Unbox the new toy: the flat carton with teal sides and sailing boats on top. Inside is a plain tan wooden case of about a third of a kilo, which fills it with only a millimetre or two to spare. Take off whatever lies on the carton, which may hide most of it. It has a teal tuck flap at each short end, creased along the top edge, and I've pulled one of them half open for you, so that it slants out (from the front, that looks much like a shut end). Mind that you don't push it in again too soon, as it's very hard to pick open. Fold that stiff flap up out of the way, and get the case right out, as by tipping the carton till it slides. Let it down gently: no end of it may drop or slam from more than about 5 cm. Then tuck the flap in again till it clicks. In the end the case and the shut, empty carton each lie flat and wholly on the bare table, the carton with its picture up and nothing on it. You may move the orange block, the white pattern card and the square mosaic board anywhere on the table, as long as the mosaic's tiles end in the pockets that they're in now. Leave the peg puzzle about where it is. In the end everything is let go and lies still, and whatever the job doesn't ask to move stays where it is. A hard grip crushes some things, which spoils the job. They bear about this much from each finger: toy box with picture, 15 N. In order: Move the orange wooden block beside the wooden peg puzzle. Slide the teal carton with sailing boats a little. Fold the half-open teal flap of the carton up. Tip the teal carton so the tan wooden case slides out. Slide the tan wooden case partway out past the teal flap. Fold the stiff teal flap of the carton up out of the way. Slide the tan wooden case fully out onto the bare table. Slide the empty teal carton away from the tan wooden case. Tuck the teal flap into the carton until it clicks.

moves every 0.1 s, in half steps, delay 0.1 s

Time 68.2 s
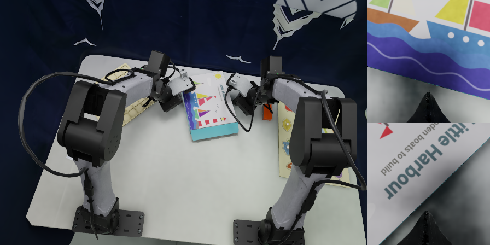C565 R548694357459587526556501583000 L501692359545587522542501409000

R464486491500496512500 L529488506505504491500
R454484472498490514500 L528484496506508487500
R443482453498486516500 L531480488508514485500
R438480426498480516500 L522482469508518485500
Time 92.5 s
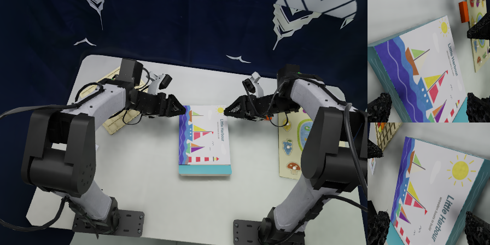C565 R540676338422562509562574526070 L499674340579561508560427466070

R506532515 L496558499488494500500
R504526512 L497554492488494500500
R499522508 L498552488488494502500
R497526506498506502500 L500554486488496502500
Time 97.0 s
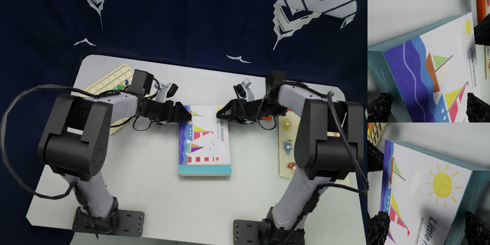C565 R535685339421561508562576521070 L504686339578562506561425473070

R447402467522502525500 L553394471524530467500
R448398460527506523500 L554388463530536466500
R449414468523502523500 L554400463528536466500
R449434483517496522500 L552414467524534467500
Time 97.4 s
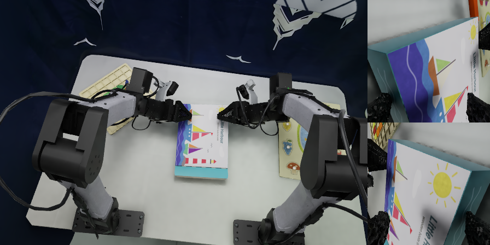C565 R535677334423561519564574522070 L504681338579561507559427466070

R449452495511492523500 L551426471518530467500
R449458495511490523500 L551430471514530468500
R451456494513488522500 L551430471514528468500
R451456492513486522500 L551430471514528468500
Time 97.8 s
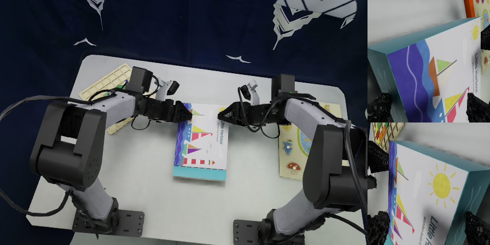C565 R535677334423561520564574520070 L504680338579561507559428464070

R451456492515486522500 L551430471512528468500
R449456493515486522500 L551430471512528468500
R450424476527488519500 L549398455524530467500
R452394458538490515500 L544368438534534467500
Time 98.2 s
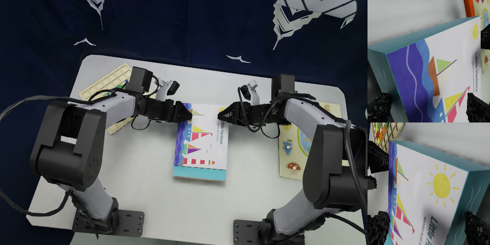C565 R535676334423561520564574521070 L504680337579561507559428463070

R450396460536490515500 L544372440532534468500
R452386454539488517500 L541370428536534469500
R453388450541484517500 L537380412535534471500
R454382429544482514500 L532378389535536475500
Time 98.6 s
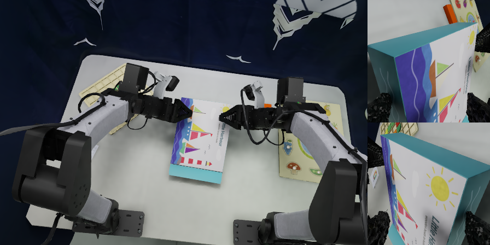C565 R535665328425560530567569529070 L504666334581557514556434449070

R456400445538482515500 L536396404529534476500
R460402441538480513500 L536398403529534476500
R460410429536478511500 L532404395527534478500
R460400410542478511500 L528394379531534478500
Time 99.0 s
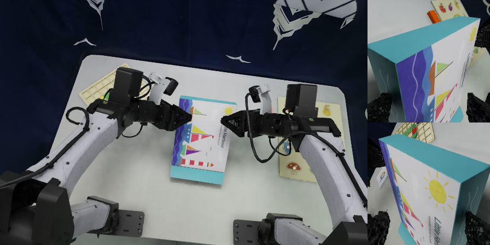C565 R534653321426556538568562540070 L503655326581555521554443438070

R462388408545476508500 L526382378534534479500
R462390410541476509500 L525384382534534479500
R463400416533476508500 L524394390528534482500
R465400422531476508500 L523398396524534483500
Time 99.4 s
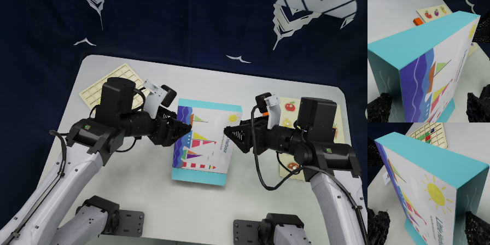C565 R533641309427551545569552550070 L502641314582551527552454428070

R467394432531478508500 L524396408522532483500
R468394440529478508500 L523390418520530483500
R469398448525480509500 L523392428516528484500
R468404454522480511500 L522398435512528484500
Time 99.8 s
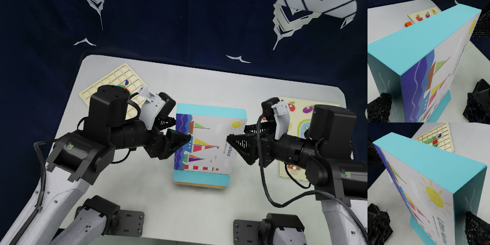C565 R533630303428550548569547555070 L502631306582549529551460424070

R470410456517480510500 L522402437510528485500
R470410456517480510500 L522404439510526485500
R472410455517480510500 L520402439510526485500
R472412455517480510500 L520402439508524485500
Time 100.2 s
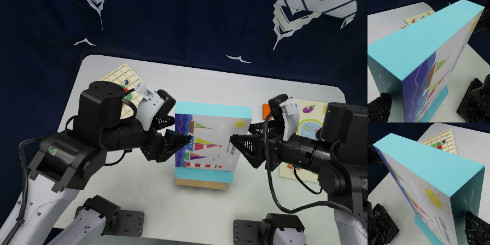C565 R533620299428549549570545556070 L502623303582550529550463422070

R473430461517480510500 L519420447506524485500
R472450471514482512500 L520440455506524483500
R473468477512482513500 L521456461504522483500
R473470481512482513500 L521458463506522483500
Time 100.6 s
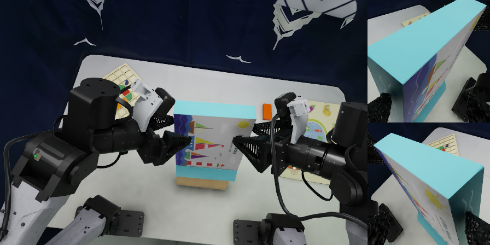C565 R532615296428549550569543558070 L501618300582550529550464421070

R473470481512482513500 L524458467506522483500
R474470483514482512500 L524458467506522483500
R474468483514482512500 L524458467506522483500
R474468483514482512500 L524456467506522481500
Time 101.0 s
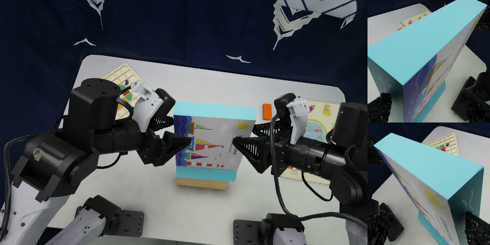C565 R532615296428549549569543558070 L501618300581551528550463422070

R481474513510482513500 L534460496504522481500
R487478542508484515500 L544464524499522480500
R490480560506484515500 L550462540499522478500
R489482572506484517500 L554464555499524476500
R486472577514484516500 L552456558503524473500
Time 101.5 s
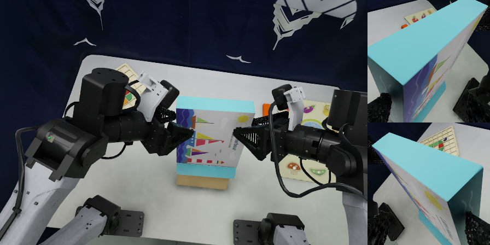C565 R534620305428554544569551552070 L503623309579555526553458426070

R483466573518484518500 L551450550504526471500
R479468573518484518500 L551452548504528469500
R476470576517484518500 L551454550504530469500
R474470576517484518500 L551456548506530469500
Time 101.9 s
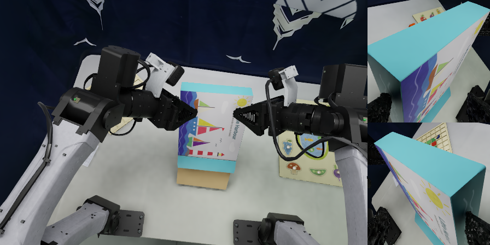C565 R536625317427556540568556547070 L505627321579557522555450433070

R470476577515484520500 L551460550508530469500
R466478577515486520500 L553464548508530469500
R464478575515486522500 L554464545508530469500
R462482576515486522500 L555468547506528467500
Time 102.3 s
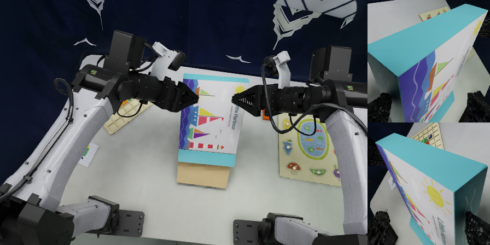C565 R537632329427558536568561541070 L506634332579559518556445438070

R459488574513484522500 L556474545506528467500
R457486568515484522500 L556472541506528467500
R454496563511484523500 L557482537504528467500
R451504557511484523500 L559490531503526465500
